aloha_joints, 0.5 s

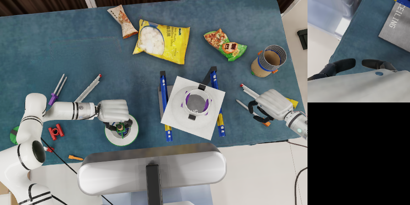R joints 26 -41 0 -81 61 -59 -138, 330 -387 170, -18 38 -91, 90 44 0, 11, tips 3 103 112, -13 116 144, -18 69 92, -34 75 80, -50 77 69. L joints -77 -82 26 -44 123 80 -55, 342 103 136, -50 -4 -86, 8 -100 0, 29, tips -1 97 119, 17 124 146, 20 69 88, 37 74 78, 53 78 69. Camera 199 -6 1119, 22 -3 -97, -11 -99 0
[-1.353, -1.432, 0.458, -0.762, 2.154, 1.399, -0.960, 0.28, -0.001, 0.097, 0.119, 0.017, 0.124, 0.146, 0.020, 0.069, 0.088, 0.037, 0.074, 0.078, 0.053, 0.078, 0.069, 0.454, -0.709, -0.002, -1.408, 1.058, -1.028, -2.404, 0.10, 0.003, 0.103, 0.112, -0.013, 0.116, 0.144, -0.018, 0.069, 0.092, -0.034, 0.075, 0.080, -0.050, 0.077, 0.069]

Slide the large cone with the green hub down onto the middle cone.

[-1.323, -1.486, 0.457, -0.698, 2.150, 1.406, -0.963, 0.00, -0.001, 0.097, 0.119, 0.017, 0.124, 0.146, 0.020, 0.069, 0.088, 0.037, 0.074, 0.078, 0.053, 0.078, 0.069, 0.454, -0.709, -0.002, -1.408, 1.058, -1.028, -2.404, 0.16, 0.003, 0.104, 0.112, -0.013, 0.115, 0.144, -0.018, 0.069, 0.092, -0.034, 0.075, 0.080, -0.050, 0.077, 0.069]
